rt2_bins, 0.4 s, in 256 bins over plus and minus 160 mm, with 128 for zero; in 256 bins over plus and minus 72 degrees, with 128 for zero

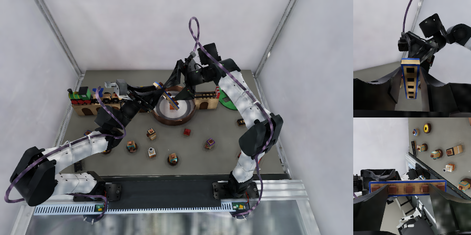R 313 -22 325, 13 85 -51, 1 -51 -86, 78. L 290 31 367, 61 -66 43, -79 -52 32, 32. Camera -184 -23 902, 54 -2 -84, -2 -100 2

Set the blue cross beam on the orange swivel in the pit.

0 128 128 129 128 128 128 143 128 128 128 128 128 128 114
